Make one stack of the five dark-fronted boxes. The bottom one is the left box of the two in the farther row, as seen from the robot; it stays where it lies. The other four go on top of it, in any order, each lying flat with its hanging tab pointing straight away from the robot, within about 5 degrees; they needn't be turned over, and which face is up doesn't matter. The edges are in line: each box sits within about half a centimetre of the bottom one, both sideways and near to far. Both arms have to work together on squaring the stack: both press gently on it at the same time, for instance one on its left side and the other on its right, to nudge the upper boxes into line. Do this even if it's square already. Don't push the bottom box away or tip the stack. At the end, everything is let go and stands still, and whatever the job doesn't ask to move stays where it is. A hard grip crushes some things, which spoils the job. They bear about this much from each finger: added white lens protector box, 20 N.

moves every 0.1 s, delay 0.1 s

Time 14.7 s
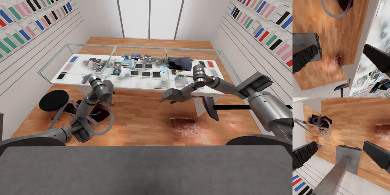C556 R535667350458589516591541509096e644621340 L432671358500597526499474597096e391655302 E500556

B521505500
B521505500
B521505500
B521505500
B522505500
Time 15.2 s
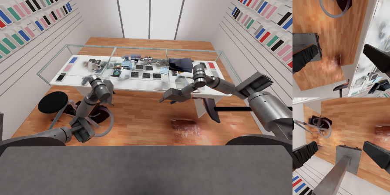C556 R536664355458589516591541509096e645618346 L432668362500597526499474597096e392652306 E500556

B522504500
B522504500
B521505500
B521505500
B521505500
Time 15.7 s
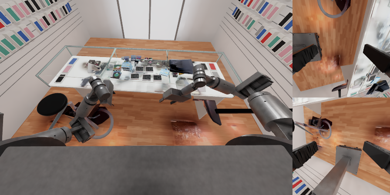C556 R538662355458589517591541508096e648616344 L435666364500597526501474597096e394650309 E500556

B521505500
B522505500
B522505500
B522505500
B521505500
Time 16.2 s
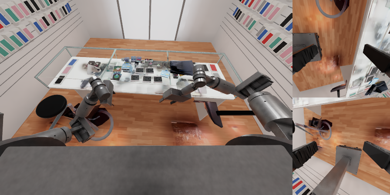C556 R538665353458589517591541508096e647618342 L435669362500597526501474597096e393653307 E500556

B521505500
B521505500
B521505500
B521505500
B521505500
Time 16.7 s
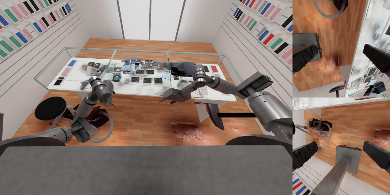C556 R539666351458589517591541508096e648619341 L435669360500597526500474597096e394654304 E500556

B521505500
B522505500
B522505500
B522505500
B522505500
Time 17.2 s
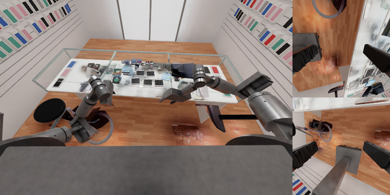C556 R540665351458589516591541509096e649619342 L437669359500597526499474597096e396654303 E500556

B521505500
B521505500
B521505500
B521505500
B521505500
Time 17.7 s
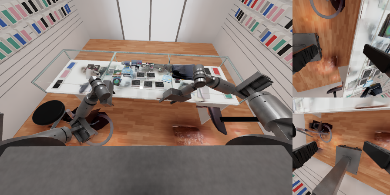C556 R537665353458589517591541509096e646618343 L434668361500597526500474597096e393653305 E500556

B521505500
B521505500
B522505500
B522505500
B522504500
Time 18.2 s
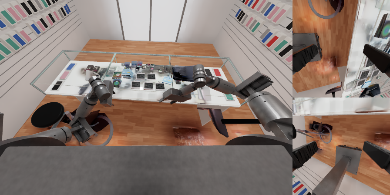C556 R535666356458589517591541509096e644620347 L432670365500597526500474597096e391654309 E500556

B522504500
B521505500
B521505500
B521505500
B521505500
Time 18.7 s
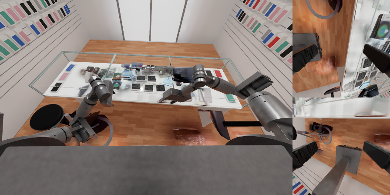C556 R539665351458589517591541508096e648618341 L436668359500597526500474597096e394653304 E500556

B521505500
B521505500
B521505500
B522505500
B522505500
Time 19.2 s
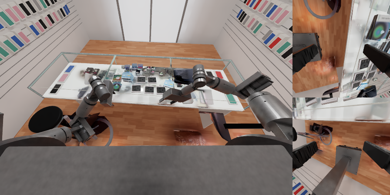C556 R540667349458589516591541509096e649621341 L436671357500597526499474597096e396655301 E500556

B522505500
B522505500
B521505500
B521505500
B521505500
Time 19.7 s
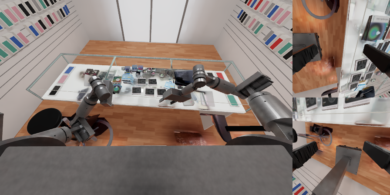C556 R537667353458589517591541508096e647620343 L434671362500597526500474597096e393655306 E500556

B521505500
B521505500
B521505500
B521505500
B521505500
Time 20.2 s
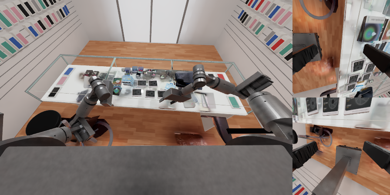C556 R537664353458589516591541509096e646618344 L434668361500597526499474597096e393653305 E500556

B522505500
B522505500
B522505500
B522505500
B521505500
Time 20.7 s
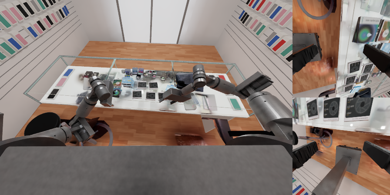C556 R535666354458589517591541509096e644620345 L431670363500597526500474597096e391655307 E500556

B521504500
B521504500
B521504500
B521505500
B521505500
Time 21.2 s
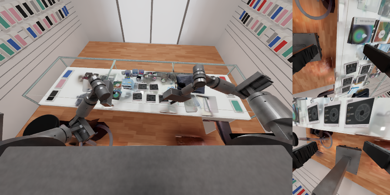C556 R538666351458589516591541509096e648619342 L435669359500597526499474597096e394654303 E500556

B521505500
B522505500
B522505500
B522505500
B521505500
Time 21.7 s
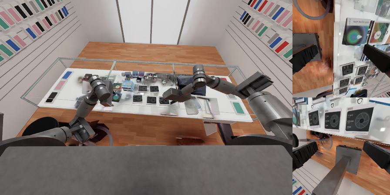C557 R538664346458589517591541507096e647617335 L435667355500597526501474597096e393652300 E500556

B521505500
B521505500
B521505500
B522505500
B522505500
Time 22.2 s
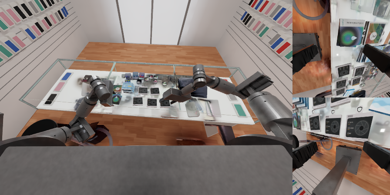C557 R539667349458589517591541509096e648621340 L435671357500597526500474597096e395655301 E500556

B522505500
B521505500
B521505500
B521505500
B521505500
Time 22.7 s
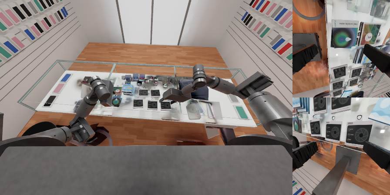C556 R539662353458589517591541507096e648615342 L436665363500597526501474597096e394650307 E500556

B521505500
B521505500
B521505500
B522505500
B522505500
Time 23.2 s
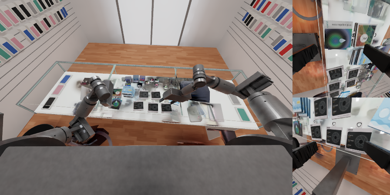C556 R539666350458589517591541508096e648619340 L436670359500597526500474597096e394654303 E500556

B522505500
B521505500
B521505500
B521505500
B521505500
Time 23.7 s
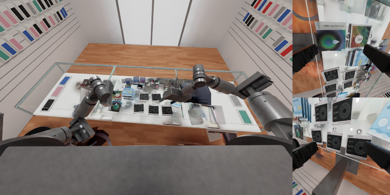C556 R537667352458589516591541509096e646621343 L434671360500597526499474597096e393655304 E500556

B521505500
B522505500
B522505500
B522505500
B521505500
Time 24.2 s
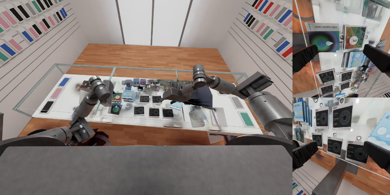C556 R537664352458589517591541508096e647618343 L434668361500597526500474597096e393652305 E500556

B521505500
B521505500
B521505500
B521505500
B521505500
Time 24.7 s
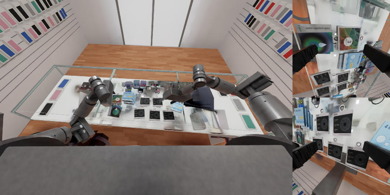C556 R538664352458589517591541508096e647617343 L434667361500597526500474597096e393652305 E500556

B521505500
B522504500
B522504500
B522504500
B522505500
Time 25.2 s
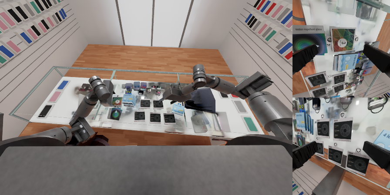C556 R538666351458589517591541508096e647619341 L435669360500597526500474597096e393654305 E500556

B521505500
B521505500
B521505500
B521505500
B521505500
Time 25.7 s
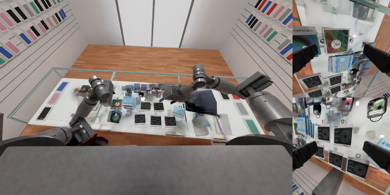C556 R538666351458589517591541508096e647619342 L435669360500597526500474597096e394654304 E500556

B521505500
B521505500
B522505500
B522505500
B522505500
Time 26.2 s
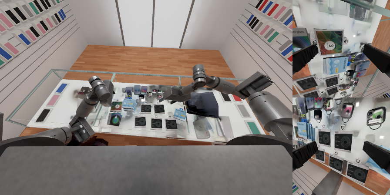C557 R537664351458589517591541507096e646617340 L434667361500597526501474597096e392652306 E500556

B517504500
B511504500
B507503500
hold
hold
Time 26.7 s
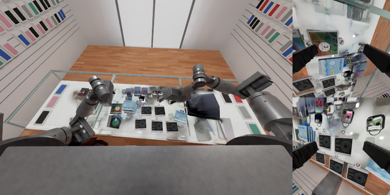C556 R537663351458589517591541508096e645617341 L433667360500597526500474597096e392651304 E500556

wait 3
R498502502500500499500e495501500
R494510505499501495500e481505502
R490519505497501489500e462509503
R486526501495500485500e448512501
R484528493493500483500e441514496
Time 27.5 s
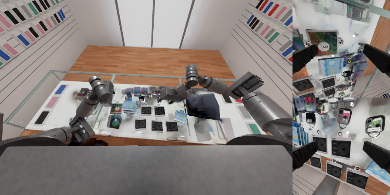C556 R534670354470594515595529505096e634620342 L433667360500597526500474597096e392651304 E500556

R485527484492500483500e440514492
R487523479491499484500e445512489
R491517479492499487500e456509488
R494509484496499493500e474505492
R497502493499499497500e490501497
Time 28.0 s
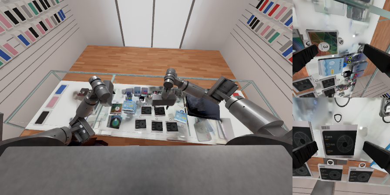C556 R529682346498600501600502504096e608626338 L433667360500597526500474597096e392651304 E500556

hold
hold
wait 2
R499503500
R499507501
R499508500499500501500e497515487
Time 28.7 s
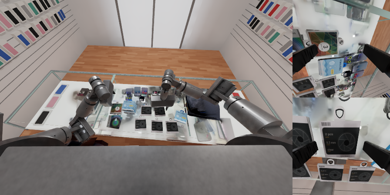C556 R528683345500600500600500504096e605627336 L433667360500597526500474597096e392651304 E500556

R499508500e495518484
R498508498
R499507499
R500504499e495511488
R500503499e493514485
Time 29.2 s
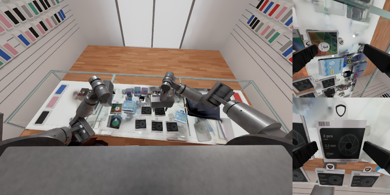C556 R528687345499600500600501504096e604632332 L433667360500597526500474597096e392651304 E500556

R499504498
R500503499
R500502500e495508490
R500501500500500500495e495507491
R499500498499500500495
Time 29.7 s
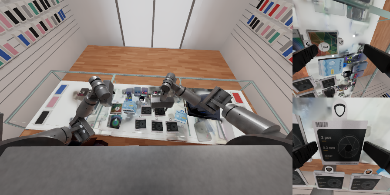C556 R528689345499600500600501504095e602637327 L433667360500597526500474597096e392651304 E500556

R500500500500500500495
R499500500500500500495
R500499500500500500495
hold
hold
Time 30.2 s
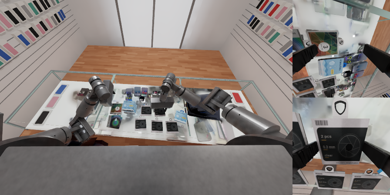C556 R528689345499600500600501504089e602638326 L433667360500597526500474597096e392651304 E500556

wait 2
R500496500500500500495
R500493500500500500508
R500489500
R500486500e493500498
R499488501e493501496
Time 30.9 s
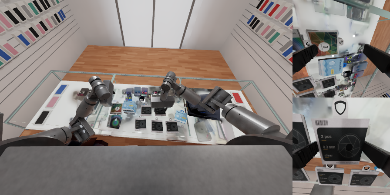C556 R528686345500600500600500504089e601637327 L433667360500597526500474597096e392651304 E500556

R498494499
hold
hold
hold
R493500501e494498500
R476501503500502500500e479492500
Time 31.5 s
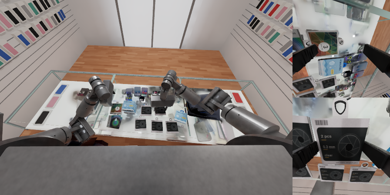C556 R527684345499600500600501504089e598636326 L433667360500597526500474597096e392651304 E500556

R458501504499503500500e463486498
R449500502500502500500e454482496
R450500500501502500500e455480494
R458500498e461482492
R474499497500501499500e475488494
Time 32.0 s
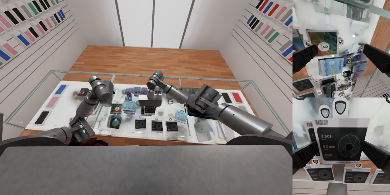C556 R504685346499600500600501499089e580629324 L433667360500597526500474597096e392651304 E500556

R491499498e490495498
hold
hold
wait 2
R499501501
R498502501501499501500
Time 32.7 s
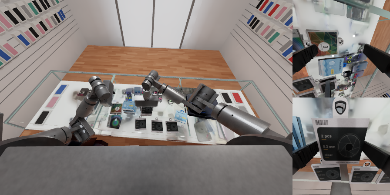C556 R500685346500600500600500499089e574627322 L433667360500597526500474597096e392651304 E500556

R498503500
R500505500
R500504500e496505492
Re496505492
R499500498499500500514
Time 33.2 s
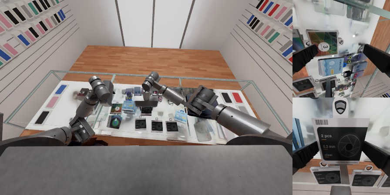C556 R499687347499600501600501500089e574628321 L433667360500597526500474597096e392651304 E500556

R500500500500500500508
hold
hold
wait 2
R500495500
R500491500
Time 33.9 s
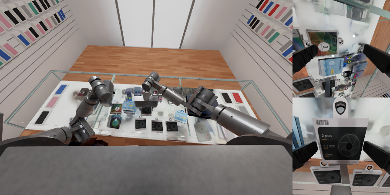C556 R499686346500600501600500500096e573628320 L433667360500597526500474597096e392651304 E500556

R500488500
R500486500
R499490501
R499496501e496501495
Re496502495
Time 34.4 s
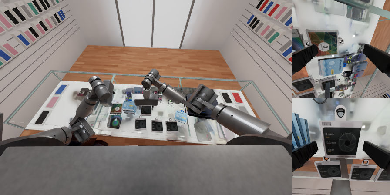C556 R499681347500600501600500500096e573627321 L433667360500597526500474597096e392651304 E500556

hold
hold
hold
R488503469500498499500e490506486
R467507411499495499500e474516458
R465504402499494500500e472517453
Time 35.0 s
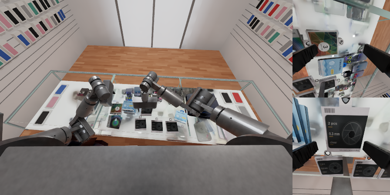C556 R495682335500600501600500502096e570629317 L433667360500597526500474597096e392651304 E500556

R483500452500497501500e487507477
R497500491
hold
hold
hold
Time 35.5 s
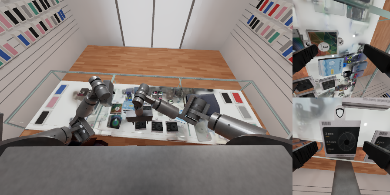C556 R489683316500600500600500505096e564633306 L433667360500597526500474597096e392651304 E500556

R499505500
R498511501499499500500
R499508501
R500505500
R500506500
R501506500
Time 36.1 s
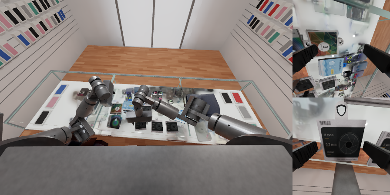C556 R488687316500600499600500506096e564634305 L433667360500597526500474597096e392651304 E500556

R501506500
R500504500
hold
R500500500500500500495
R500500500500500500495
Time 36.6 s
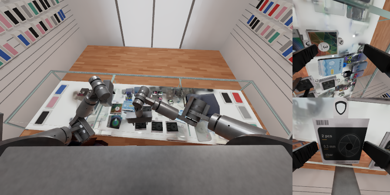C556 R488689316500600499600500506095e564634305 L433667360500597526500474597096e392651304 E500556

R500500500500500500495
R500500500500500500495
R500500500500500500495
hold
hold
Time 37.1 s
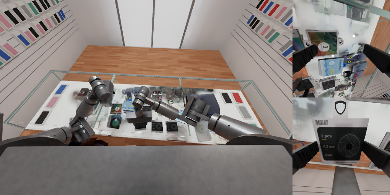C556 R488689316500600499600500506089e564634305 L433667360500597526500474597096e392651304 E500556

hold
R500494499500500500508
R500488498
R500488499
R500488500
R499486500
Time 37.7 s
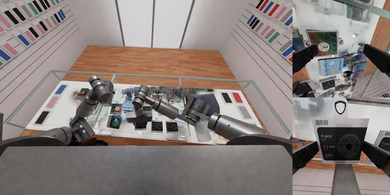C556 R488685316500600499600500506089e564633305 L433667360500597526500474597096e392651304 E500556

R499486500
R500491500
R500497500
hold
hold
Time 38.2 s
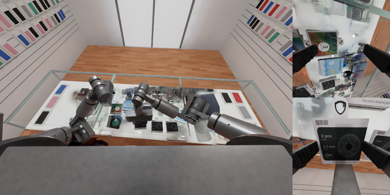C556 R488681316500600499600500506089e564632308 L433667360500597526500474597096e392651304 E500556

hold
R511503532500502499500e509496515
R533506590500506499500e528488541
R540503597501507500500e533487543
R522500546501504500500e517494520
R504500508
hold
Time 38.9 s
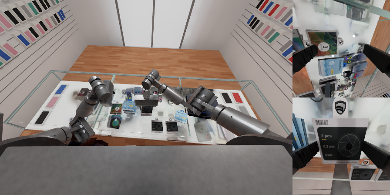C556 R500682346500600500600500498089e572628320 L433667360500597526500474597096e392651304 E500556

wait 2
R500500500
R499502501500499501500
R499504501
R500505500
R500503499
R500502500
